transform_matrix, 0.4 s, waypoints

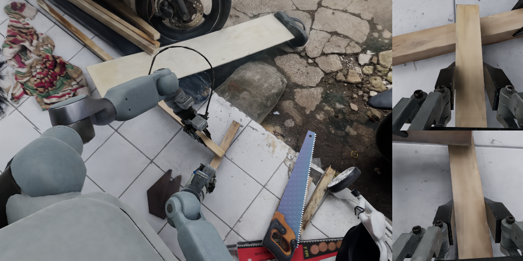R 336 147 19, 58 18 -80, 30 -95 0, 32. L 404 238 50, 7 -70 -71, -99 -10 1, 28. Camera 134 0 1188, 22 25 -94, 75 -66 0
right matrix: 0.760 0.298 0.578 0.336 0.240 -0.955 0.176 0.147 0.604 0.005 -0.797 0.019; gripper: 0.032
left matrix: 0.080 -0.994 0.068 0.404 -0.706 -0.105 -0.700 0.238 0.703 0.008 -0.711 0.050; gripper: 0.028

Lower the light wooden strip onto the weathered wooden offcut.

right matrix: 0.759 0.299 0.578 0.337 0.240 -0.954 0.177 0.147 0.605 0.004 -0.796 0.019; gripper: 0.000
left matrix: 0.079 -0.994 0.071 0.406 -0.706 -0.106 -0.700 0.237 0.704 0.005 -0.710 0.046; gripper: 0.000
